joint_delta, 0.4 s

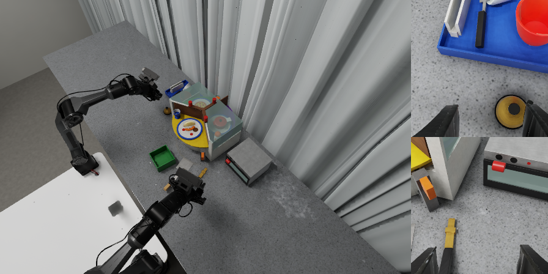R joints 6 60 -61 10 42 -9, 307 -229 207, 77 24 -59, 30 -96 -1, 49. L joints -10 102 -95 18 54 -29, 460 289 154, 60 15 -78, 20 -98 -4, 44. Camera 111 -516 1065, 34 41 -84, 77 -64 0

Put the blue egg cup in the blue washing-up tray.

R500500500500500500501 L383452562621534348502
